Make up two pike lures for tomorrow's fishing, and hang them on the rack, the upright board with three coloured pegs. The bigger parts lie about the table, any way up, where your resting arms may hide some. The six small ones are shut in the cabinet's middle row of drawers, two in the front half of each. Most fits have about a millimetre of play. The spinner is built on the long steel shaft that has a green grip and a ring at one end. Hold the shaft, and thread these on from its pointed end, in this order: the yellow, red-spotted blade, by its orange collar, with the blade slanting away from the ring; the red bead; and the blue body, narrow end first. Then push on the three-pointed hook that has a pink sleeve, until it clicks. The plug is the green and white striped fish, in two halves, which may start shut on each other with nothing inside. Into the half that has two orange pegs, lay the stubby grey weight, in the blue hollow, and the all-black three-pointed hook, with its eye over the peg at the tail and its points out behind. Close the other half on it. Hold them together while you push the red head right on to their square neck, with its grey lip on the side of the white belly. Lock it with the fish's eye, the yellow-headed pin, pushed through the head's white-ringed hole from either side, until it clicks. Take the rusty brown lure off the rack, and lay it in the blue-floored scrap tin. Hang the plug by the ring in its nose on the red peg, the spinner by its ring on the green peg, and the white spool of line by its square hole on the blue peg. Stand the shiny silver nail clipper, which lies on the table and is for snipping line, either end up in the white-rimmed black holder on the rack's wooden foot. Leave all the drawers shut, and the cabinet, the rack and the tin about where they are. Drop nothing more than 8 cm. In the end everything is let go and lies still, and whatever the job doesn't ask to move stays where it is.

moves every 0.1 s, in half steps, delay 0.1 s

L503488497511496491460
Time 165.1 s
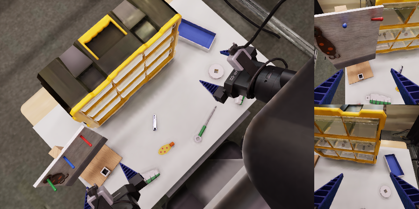C579 R537686314432557547558501582104e635624244 L465688240454559567581497559103e536625144

L505474494522492485460
L505458486536486473460
L506448484546482461473
L502448477549480455486
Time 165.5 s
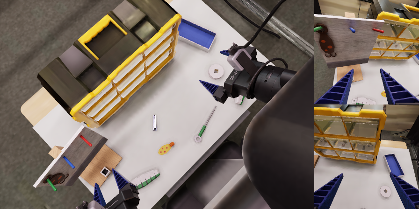C579 R537686314432557547558501582104e635624244 L467681239458550575573469561053e530618137

L500452476549478450500
L496460475547476446500
L495464476547476443500
L489472476547476440500
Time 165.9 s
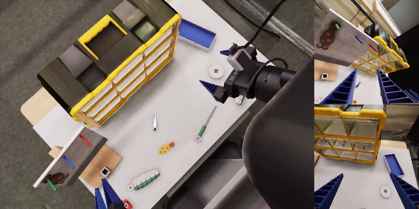C579 R537686314432557547558501582104e635624244 L466669235459534585540424550045e511603127

L486476479545474439500
L482486481544472437500
L477490481544470434500
L471500484542470436500
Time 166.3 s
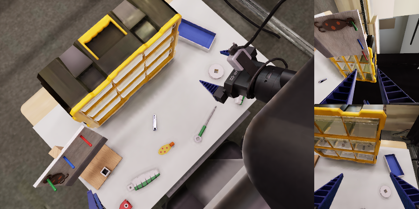C579 R537686314432557547558501582104e635624244 L462664231455524586488403521045e494597126

L470506489541468434500
L467516492538466435500
L466522493537464436500
L463532496535462438500
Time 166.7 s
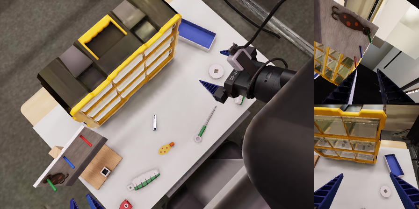C579 R537686314432557547558501582104e635624244 L455666228445523580441421483045e493601127

L462538500533462438500
L464548507531460439500
L461552513531458442500
L464558519530456449500
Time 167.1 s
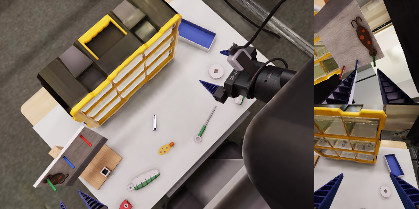C579 R537686314432557547558501582104e635624244 L447676228436534569424463447045e498611130

L464562519526456454500
L475554518520468464500
L481538515513478477500
L489522506505488488500
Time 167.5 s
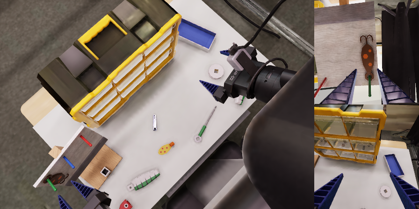C579 R537686314432557547558501582104e635624244 L441688232430544556436497423045e504624136

L496506502
hold
hold
L490512505
L482518511
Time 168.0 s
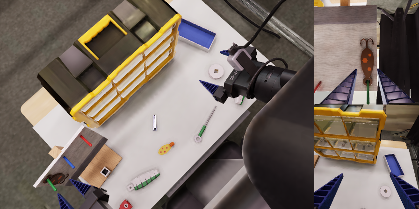C579 R537686314432557547558501582104e635624244 L440690232430546555438500421045e504627138

L482516514
L488512508
L489510506
L489506506
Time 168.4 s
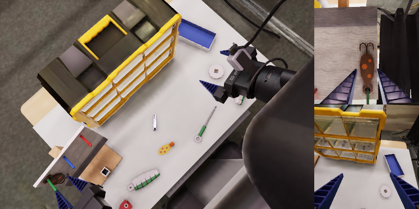C579 R537686314432557547558501582104e635624244 L437693234430546555438500421045e502629140

L490504507
L490504507
L490506507
L492506506
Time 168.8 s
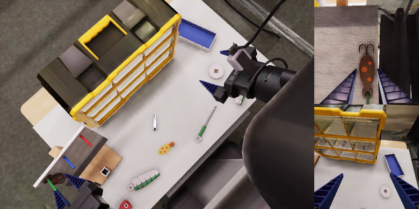C579 R537686314432557547558501582104e635624244 L435694236430546555438500421045e501631141

L493504505
L494502503
hold
hold
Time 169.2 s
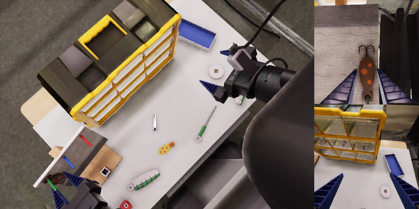C579 R537686314432557547558501582104e635624244 L434694237430546555438500421045e501632142

hold
L500500500500500500460
L500500500500500500460
L500500500500500500466
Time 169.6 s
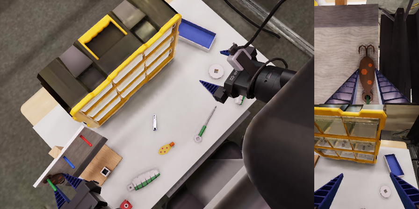C579 R537686314432557547558501582104e635624244 L434694237430546555438500421035e501632142

L500500500500500500466
L500500500500500500466
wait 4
R500500500500500500460 L511488491
R500500500500500500460 L521476484
R500500500500500500460 L531466475
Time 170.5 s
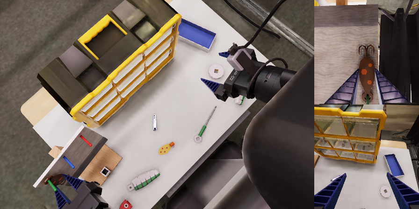C579 R537686314432557547558501582081e635624244 L435693236430546555439500421035e502630141

R500500500500500500466 L538462470
R500500500500500500478 L542464468
R500500500500500500491 L541464470500502503490
L552476485502522513490
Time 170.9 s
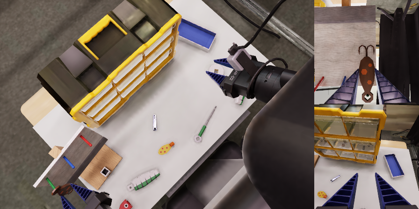C579 R537686314432557547558501582038e635624244 L443686230430545555438499421035e507623135

L565488500505540521490
L591514513502548524490
L616524533503554527490
L627532548501554525490
